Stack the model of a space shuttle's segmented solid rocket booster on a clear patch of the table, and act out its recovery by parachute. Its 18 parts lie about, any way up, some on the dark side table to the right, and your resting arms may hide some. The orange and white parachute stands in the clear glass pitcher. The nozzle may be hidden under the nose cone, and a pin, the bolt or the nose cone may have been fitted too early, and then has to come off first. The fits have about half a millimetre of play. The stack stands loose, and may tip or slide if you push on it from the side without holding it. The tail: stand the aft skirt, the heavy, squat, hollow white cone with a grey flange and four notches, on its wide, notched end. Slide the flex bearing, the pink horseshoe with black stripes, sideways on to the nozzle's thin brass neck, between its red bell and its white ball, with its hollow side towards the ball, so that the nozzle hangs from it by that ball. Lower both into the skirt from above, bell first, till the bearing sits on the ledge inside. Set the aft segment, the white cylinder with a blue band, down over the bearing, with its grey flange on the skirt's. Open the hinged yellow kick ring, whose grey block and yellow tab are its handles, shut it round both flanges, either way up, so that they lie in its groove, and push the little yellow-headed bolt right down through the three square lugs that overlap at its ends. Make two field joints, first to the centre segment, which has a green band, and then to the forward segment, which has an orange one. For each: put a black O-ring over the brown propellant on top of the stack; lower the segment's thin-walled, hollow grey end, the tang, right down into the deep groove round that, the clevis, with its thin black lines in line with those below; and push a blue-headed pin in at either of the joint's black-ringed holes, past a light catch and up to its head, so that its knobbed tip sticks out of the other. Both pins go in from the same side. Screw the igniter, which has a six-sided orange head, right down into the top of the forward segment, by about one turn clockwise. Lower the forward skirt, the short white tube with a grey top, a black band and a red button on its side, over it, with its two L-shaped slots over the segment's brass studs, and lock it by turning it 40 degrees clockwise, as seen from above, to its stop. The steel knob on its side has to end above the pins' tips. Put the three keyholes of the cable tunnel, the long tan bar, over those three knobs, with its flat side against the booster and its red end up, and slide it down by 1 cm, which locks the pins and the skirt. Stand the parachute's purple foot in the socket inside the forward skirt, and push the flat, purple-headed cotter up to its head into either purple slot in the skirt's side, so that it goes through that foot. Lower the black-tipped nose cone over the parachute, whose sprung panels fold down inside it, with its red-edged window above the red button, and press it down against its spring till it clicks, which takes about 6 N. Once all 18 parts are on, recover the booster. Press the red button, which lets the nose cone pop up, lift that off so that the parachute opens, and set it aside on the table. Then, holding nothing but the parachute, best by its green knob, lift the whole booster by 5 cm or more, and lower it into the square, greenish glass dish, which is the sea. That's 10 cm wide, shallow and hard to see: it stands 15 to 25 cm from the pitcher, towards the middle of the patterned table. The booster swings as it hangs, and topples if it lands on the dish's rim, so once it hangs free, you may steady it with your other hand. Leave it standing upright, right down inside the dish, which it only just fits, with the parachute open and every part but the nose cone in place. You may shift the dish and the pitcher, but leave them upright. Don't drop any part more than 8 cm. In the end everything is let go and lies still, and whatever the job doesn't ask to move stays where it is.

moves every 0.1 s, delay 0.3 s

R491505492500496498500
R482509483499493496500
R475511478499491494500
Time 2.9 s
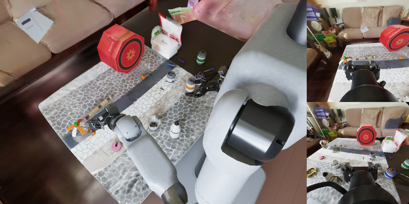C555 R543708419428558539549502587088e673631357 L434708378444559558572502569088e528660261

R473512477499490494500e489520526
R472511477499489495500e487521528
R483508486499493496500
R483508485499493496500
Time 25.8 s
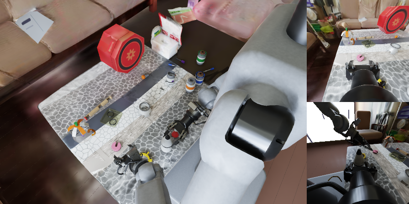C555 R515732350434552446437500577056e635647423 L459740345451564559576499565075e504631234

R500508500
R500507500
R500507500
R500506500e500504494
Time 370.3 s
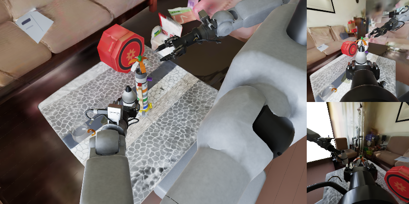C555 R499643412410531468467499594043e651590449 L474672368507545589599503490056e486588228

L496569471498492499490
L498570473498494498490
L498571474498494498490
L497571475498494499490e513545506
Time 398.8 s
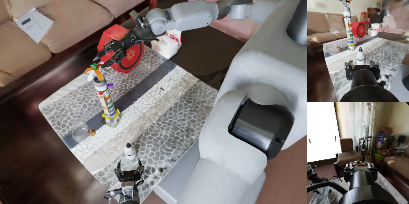C555 R443643398419531450448500585056e592613455 L472730330490549587599501511080e497612227

R525480514
R525479513
R515488507
R504495502
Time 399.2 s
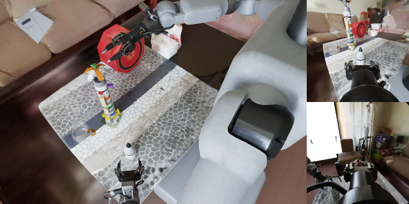C555 R454636405419531450448500585056e602609458 L472730330490549587599501511080e497612227

R500499497
R500499498
hold
hold
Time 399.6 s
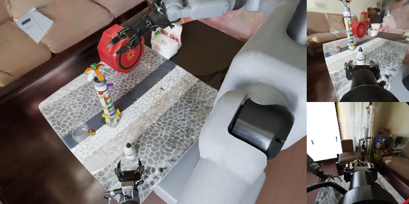C555 R457634407419531450448500585056e606607459 L472730330490549587599501511080e497612227

hold
hold
hold
hold
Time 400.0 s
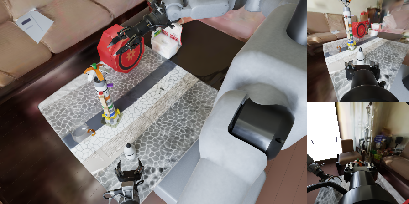C555 R457634406419531450448500585056e606607459 L472730330490549587599501511080e497612227

hold
hold
hold
hold
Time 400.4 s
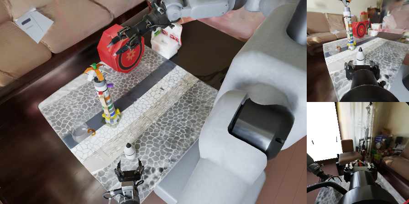C555 R457634406419531450447500585056e606607459 L472730330490549587599501511080e497612227

hold
hold
hold
hold
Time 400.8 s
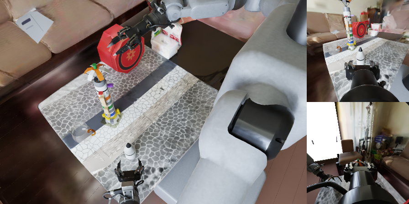C555 R457634406419531450447500585056e606607459 L472730330490549587599501511080e497612227

done
